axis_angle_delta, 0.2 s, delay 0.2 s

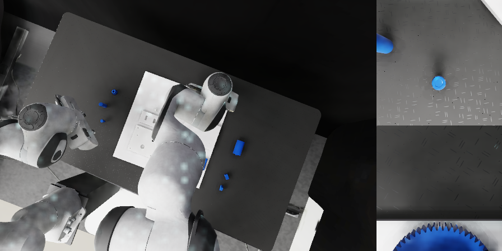R 612 -160 33, 0 1 -100, 0 -100 -1, 33. L 354 245 97, 0 0 -100, -64 -77 0, 60. Camera 448 -132 910, 4 2 -100, 35 -94 0

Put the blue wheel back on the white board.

right position: -0.1 -0.1 -0.5; rotation: -0.84 0.05 0.54 0.4; gripper: 0.0
left position: 0.2 0.0 -0.1; rotation: -0.64 0.64 0.43 0.1; gripper: 6.0
